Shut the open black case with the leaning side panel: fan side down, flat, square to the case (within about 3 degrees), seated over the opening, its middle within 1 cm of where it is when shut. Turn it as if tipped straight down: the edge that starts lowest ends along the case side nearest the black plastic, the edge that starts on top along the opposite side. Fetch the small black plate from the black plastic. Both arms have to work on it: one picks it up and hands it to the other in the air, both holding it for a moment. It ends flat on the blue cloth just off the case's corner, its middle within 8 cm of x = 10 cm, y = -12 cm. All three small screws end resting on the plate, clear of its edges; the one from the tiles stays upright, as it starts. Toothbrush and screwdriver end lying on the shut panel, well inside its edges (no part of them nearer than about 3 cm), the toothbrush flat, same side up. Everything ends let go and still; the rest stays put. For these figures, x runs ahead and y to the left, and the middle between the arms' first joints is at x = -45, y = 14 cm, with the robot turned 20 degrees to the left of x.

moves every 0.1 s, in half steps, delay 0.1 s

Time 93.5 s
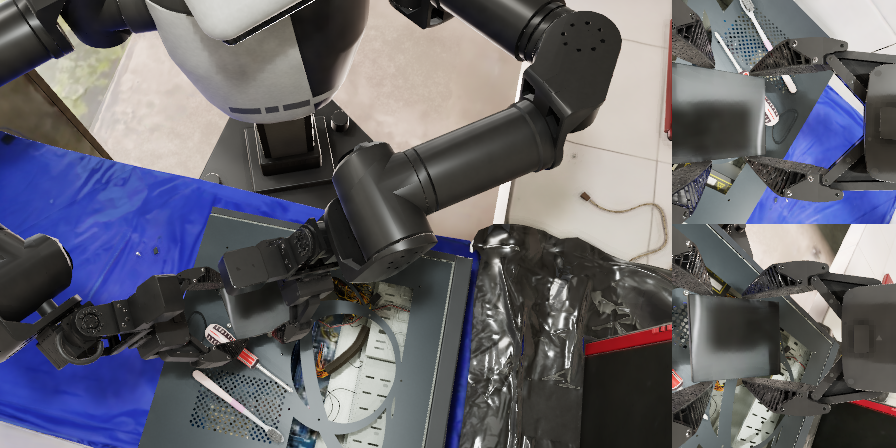C572 R470721289567571524534500406084e365663333 L476723291454587483465500594089e570644340

hold
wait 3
L498500500500500500514
L498500500500500500505
hold
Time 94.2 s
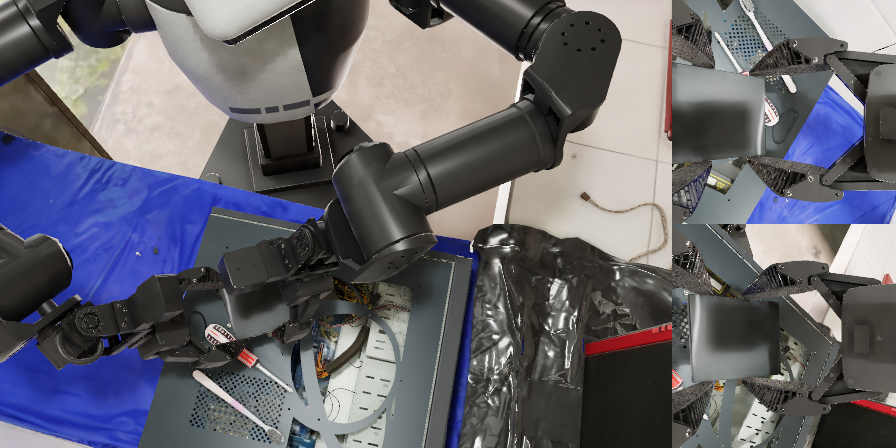C572 R470721289567571524534500406084e365663333 L475723290454587483465500594090e570644340

hold
hold
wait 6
L510482501e509492507
L523448507e519474521
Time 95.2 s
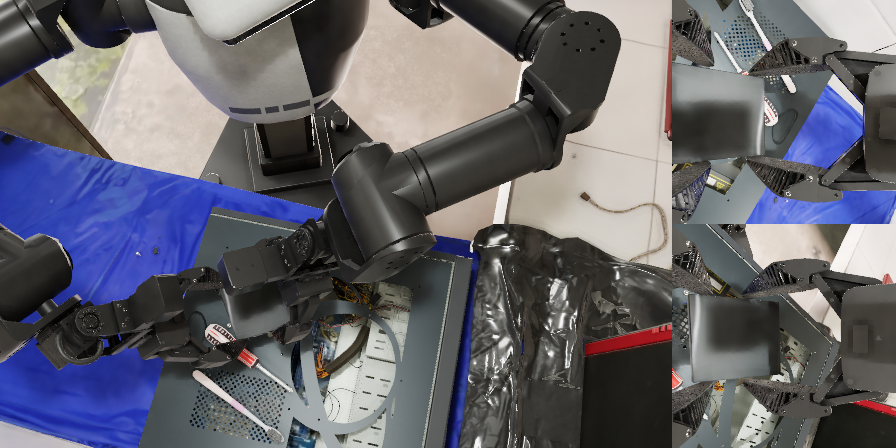C572 R470721289567571524534500406084e365663333 L476723291454587484465499594092e571643340

L527436508e523466525
L514460502e514480516
L504490503
hold
